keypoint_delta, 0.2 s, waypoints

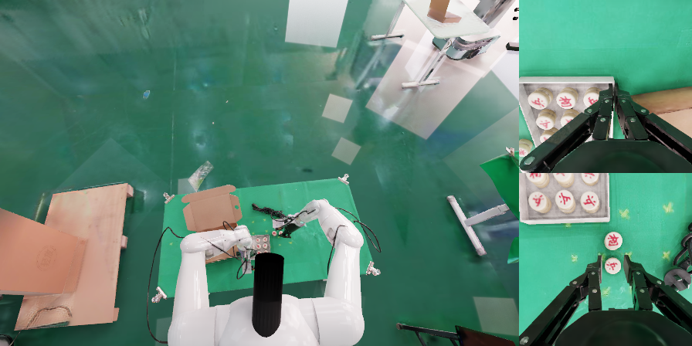R 96 1405 370, -36 93 -2, -5 0 100, 31. L -92 1423 238, 0 100 -3, -100 -1 -7, 2. Camera 1442, -2 88 48, 100 2 0

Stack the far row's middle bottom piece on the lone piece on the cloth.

R482483494502500505502500496 L500500500504500500495500500
